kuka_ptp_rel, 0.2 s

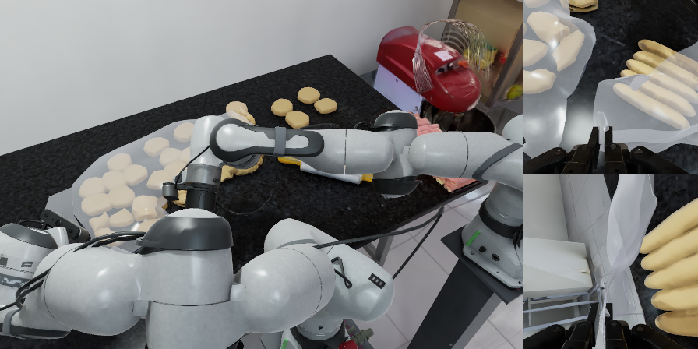R joints 59 89 -46 -10 101 92 -15, 282 476 148, -66 48 -58, 54 -23 -81, 10. L joints -66 -47 115 -109 15 111 103, 373 691 145, 17 -53 -83, -89 -44 10, 9. Camera -327 629 1057, 61 -34 -72, -49 -87 0

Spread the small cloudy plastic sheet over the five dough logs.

R: PTP_REL {A1 -0.03, A2 -0.04, A3 0.43, A4 0.08, A5 -0.36, A6 0.03, A7 0.11}
R: GRIP(0.3)
L: PTP_REL {A1 0.22, A2 -0.11, A3 -0.14, A4 0.02, A5 -0.17, A6 -0.14, A7 0.22}
L: GRIP(0.0)
